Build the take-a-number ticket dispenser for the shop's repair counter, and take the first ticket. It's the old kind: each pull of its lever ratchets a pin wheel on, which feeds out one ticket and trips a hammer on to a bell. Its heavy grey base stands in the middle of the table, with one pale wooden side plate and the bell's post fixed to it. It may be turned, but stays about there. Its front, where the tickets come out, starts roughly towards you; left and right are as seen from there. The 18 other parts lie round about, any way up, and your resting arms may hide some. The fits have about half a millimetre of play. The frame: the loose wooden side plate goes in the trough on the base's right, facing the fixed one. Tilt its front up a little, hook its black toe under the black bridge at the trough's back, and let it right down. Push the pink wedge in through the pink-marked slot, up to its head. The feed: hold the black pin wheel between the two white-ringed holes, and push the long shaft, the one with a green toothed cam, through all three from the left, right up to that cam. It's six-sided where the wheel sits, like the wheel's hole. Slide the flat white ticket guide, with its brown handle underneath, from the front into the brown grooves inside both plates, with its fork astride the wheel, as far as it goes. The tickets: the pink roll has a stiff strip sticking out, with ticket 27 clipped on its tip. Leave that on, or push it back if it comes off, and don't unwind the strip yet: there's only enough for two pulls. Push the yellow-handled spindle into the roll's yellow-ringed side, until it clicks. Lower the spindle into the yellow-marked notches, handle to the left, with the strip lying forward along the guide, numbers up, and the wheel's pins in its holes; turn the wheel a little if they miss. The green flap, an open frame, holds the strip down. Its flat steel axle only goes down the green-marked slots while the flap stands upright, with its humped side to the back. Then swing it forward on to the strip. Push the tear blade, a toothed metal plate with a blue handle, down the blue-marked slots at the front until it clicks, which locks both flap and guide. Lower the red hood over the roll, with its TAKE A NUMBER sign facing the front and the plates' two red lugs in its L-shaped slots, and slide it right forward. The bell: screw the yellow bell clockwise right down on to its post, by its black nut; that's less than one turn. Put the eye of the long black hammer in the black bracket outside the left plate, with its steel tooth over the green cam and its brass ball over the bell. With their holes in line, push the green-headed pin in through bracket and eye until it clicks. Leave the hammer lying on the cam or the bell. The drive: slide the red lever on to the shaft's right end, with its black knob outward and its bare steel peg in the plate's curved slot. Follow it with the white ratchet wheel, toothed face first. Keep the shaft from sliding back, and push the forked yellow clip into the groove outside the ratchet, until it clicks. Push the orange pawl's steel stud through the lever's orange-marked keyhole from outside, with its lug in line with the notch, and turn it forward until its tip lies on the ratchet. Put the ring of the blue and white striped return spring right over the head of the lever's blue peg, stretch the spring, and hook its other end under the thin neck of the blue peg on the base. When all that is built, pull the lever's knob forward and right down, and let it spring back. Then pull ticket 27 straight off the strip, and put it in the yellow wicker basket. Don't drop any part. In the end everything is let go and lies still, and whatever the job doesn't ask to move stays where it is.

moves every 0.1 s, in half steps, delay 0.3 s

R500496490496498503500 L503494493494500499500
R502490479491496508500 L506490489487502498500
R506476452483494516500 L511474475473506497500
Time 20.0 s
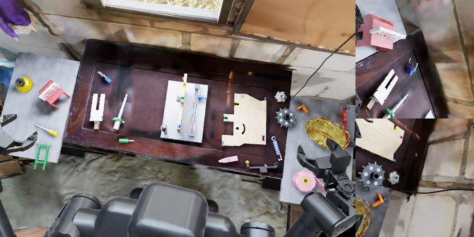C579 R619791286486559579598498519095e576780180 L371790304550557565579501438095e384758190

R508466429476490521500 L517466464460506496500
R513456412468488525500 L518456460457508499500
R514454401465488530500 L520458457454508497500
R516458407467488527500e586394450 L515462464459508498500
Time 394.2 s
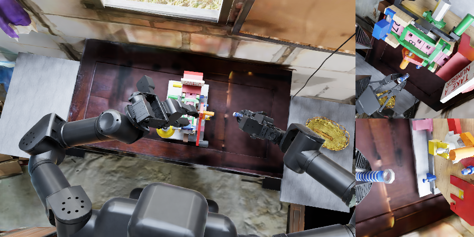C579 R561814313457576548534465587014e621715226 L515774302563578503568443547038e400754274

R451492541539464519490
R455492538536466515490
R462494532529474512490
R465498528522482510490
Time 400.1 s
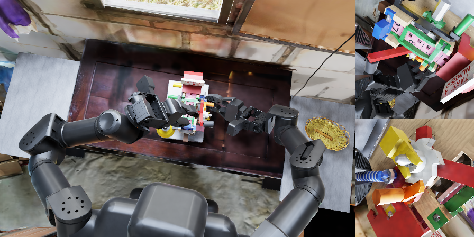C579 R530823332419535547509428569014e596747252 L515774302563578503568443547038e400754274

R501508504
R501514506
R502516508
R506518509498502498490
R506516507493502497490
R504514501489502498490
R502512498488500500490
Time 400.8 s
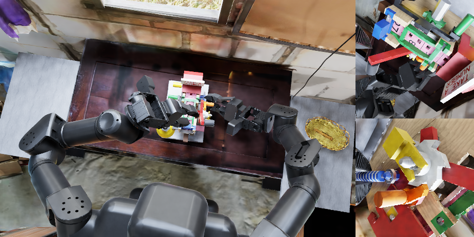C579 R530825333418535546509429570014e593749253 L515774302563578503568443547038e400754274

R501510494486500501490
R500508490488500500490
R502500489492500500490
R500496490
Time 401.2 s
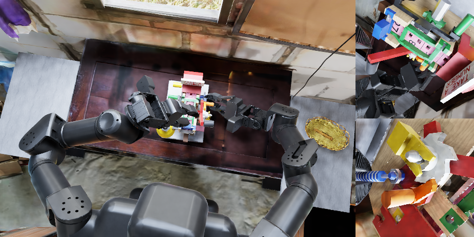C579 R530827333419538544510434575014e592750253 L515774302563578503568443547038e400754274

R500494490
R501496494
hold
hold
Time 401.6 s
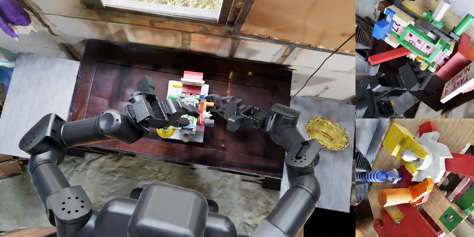C579 R530827331419540542510438578014e594749253 L515774302563578503568443547038e400754274

hold
R502500500500500500522
R502500500500500500522
R502500500500500500519
R502500500500500500508
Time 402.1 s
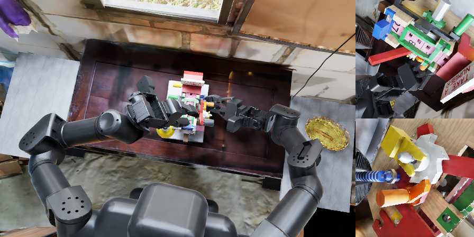C579 R530827331419540542509438578015e595748252 L515774302563578503568443547038e400754274

hold
hold
hold
hold
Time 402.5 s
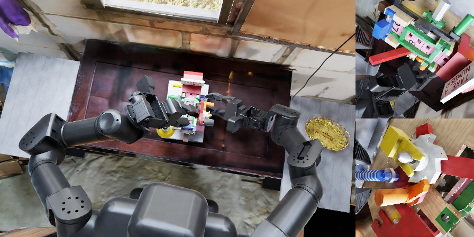C579 R530826331419540542509438578034e595748252 L515774302563578503568443547038e400754274

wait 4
R507498496500500500509
R514494491500500500509
R526488487500500500507
R531482483
R540474475498498502500
R543468469497498505500
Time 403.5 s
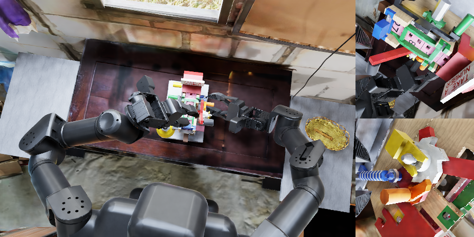C579 R533825329419540542510438578042e598746251 L515774302563578503568443547038e400754274

R550444453493494516500
R550422437487488525500
R543414432484486530500
R526412427480484533500e531498453
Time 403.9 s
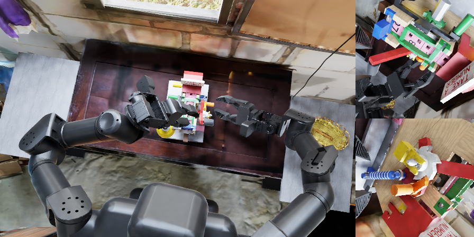C579 R541819324416538540511440579043e603743247 L515774302563578503568443547038e400754274

R502416430480482533500e530498455
R486414440483484534500
R468426452486486529500
R463442459487488525500
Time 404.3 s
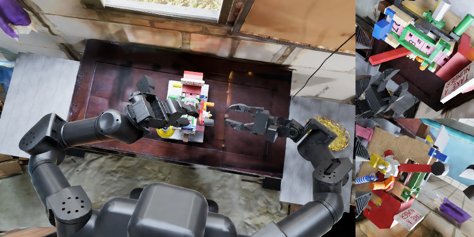C579 R548801310406523526513453587043e609741240 L515774302563578503568443547038e400754274

R462458473489490518500
R465470481491490514500
R475478489494494509500
R482488491497496507500e502506491
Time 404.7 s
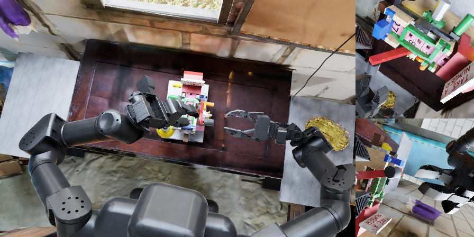C579 R543787301402506516513465593043e613740235 L515774302563578503568443547038e400754274

R491494496e500506492
R496498499
hold
hold
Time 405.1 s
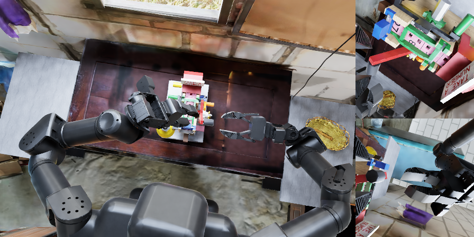C579 R539784299401501512512469594043e613740235 L515774302563578503568443547038e400754274

R486498501
R472498504
R464496505
R460496504
R464498503
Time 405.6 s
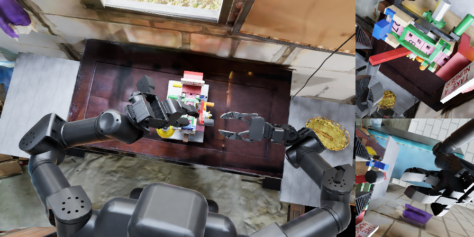C579 R537784299401500513512470595043e613740234 L515774302563578503568443547038e400754274

R466498505
R472496504
R476496503
R486496503
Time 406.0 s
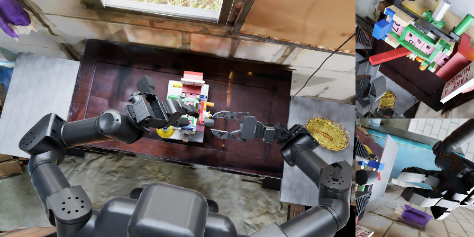C579 R530784300401500513512470595043e612740236 L515774302563578503568443547038e400754274

R490498502
R494498501
R496498501
hold
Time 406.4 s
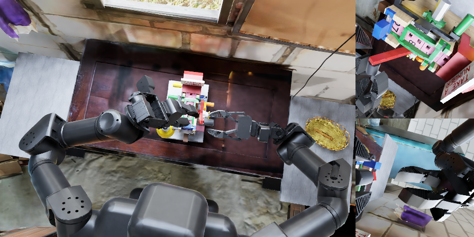C579 R527784300401500512512470595043e611740237 L515774302563578503568443547038e400754274

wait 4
R498500500500500500495
R498500500500500500495
R498500500500500500490
R500500500500500500490
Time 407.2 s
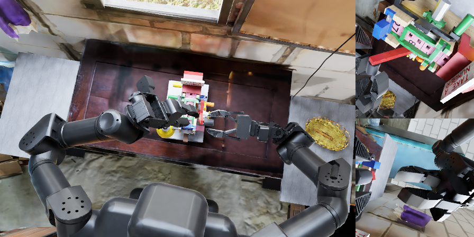C579 R526784300401500512512469594042e611740238 L515774302563578503568443547038e400754274

R500500500500500500490
R500500500500500500490
R500500500500500500490
R500500500500500500490
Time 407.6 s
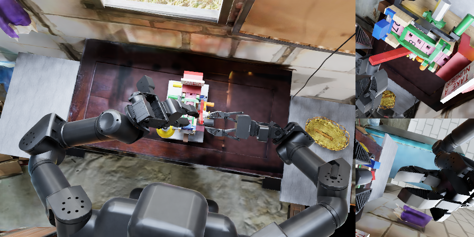C579 R526784300401500512512470595032e611740238 L515774302563578503568443547038e400754274

R500500500500500500490
R500500498500500500490
R500500498500500500495
R500500500500500500495
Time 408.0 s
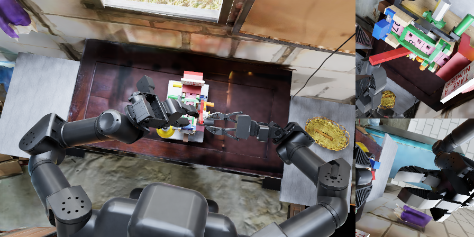C579 R526784300401500512512470595024e611740238 L515774302563578503568443547038e400754274

R500500500500500500495
R500500500500500500505
hold
hold
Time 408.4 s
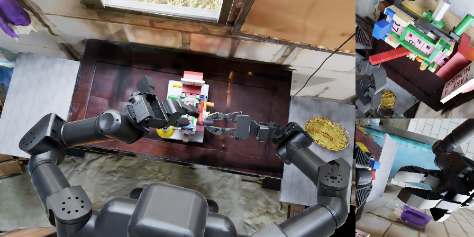C579 R526784300401500512512470595024e611740237 L515774302563578503568443547038e400754274

R498510482
R497520464
R495532454
R495536456
R495540458
R498544462
R497548468
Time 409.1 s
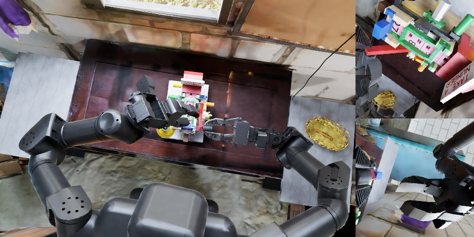C579 R525787295401500513512469594024e611742236 L515774302563578503568443547038e400754274

R498552472
R499556476e483540485
R498556480e481544486
R500556488
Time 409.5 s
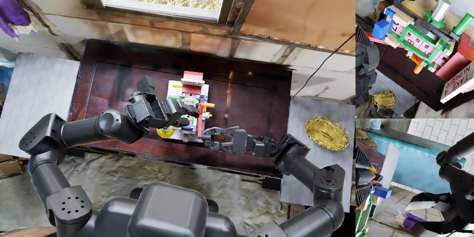C579 R524795288401499512512469594024e610747234 L515774302563578503568443547038e400754274

R500558492
R501538496
R502534502
R503534504
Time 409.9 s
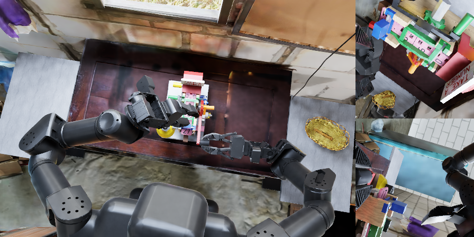C579 R524806284401499512511469594024e604755233 L515774302563578503568443547038e400754274

R503540504e473536487
R503524504e487524484
R501518506
R503518505
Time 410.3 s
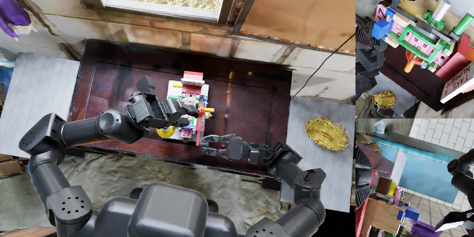C579 R524811284401500511511469594024e600760233 L515774302563578503568443547038e400754274

R503520505
R503516505
R503514505
R503514505e489518486
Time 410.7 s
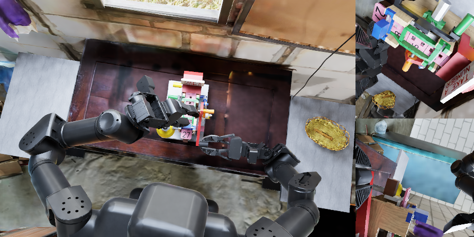C579 R524814285401500511511469595024e597764232 L515774302563578503568443547038e400754274

R503514505e487518484
R502512508
R503508505
R503506504
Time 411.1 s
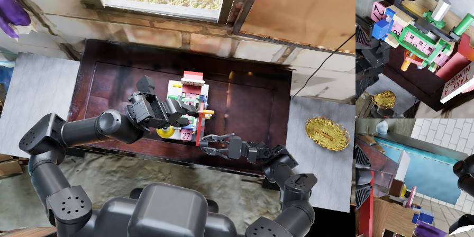C579 R524817285401500511511469595024e594767231 L515774302563578503568443547038e400754274

R503504504
R503502504
R503502504
R503502504
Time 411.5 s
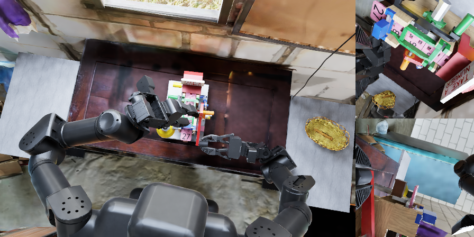C579 R524818285401500511511469594024e592769231 L515774302563578503568443547038e400754274

R503502504
R503502504
R503502504
R503502504
R503502504
R503502504
R503502504
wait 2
R501502504500502500524
R501502504500502500524
R500500498500500500519
R497498495500498500507
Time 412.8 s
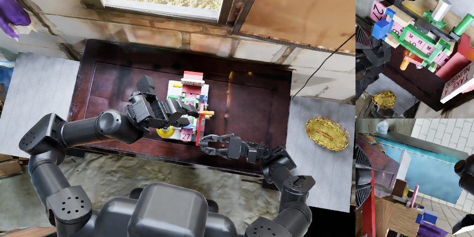C579 R524818286401500513512470595027e592769230 L515774302563578503568443547038e400754274

R499498494
R499500496
R499500494
R497500495
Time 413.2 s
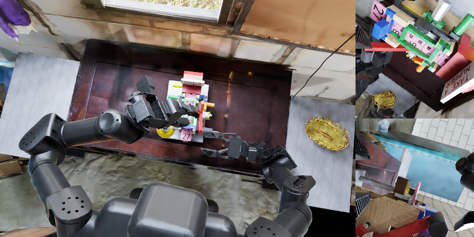C579 R524818287401500513512470594046e592769230 L515774302563578503568443547038e400754274

R496500493
R499500494
R499500494
R499500494
R496498493
R496498493
